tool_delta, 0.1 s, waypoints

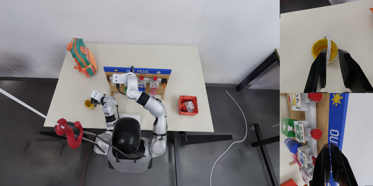R -58 741 496, -15 71 69, 1 -70 71, 0. L -311 954 438, -81 51 30, 34 -1 94, 17. Camera 1069, 1 89 46, 100 -1 0

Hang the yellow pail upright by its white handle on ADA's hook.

R500500500500500500500 L501497490502501501500
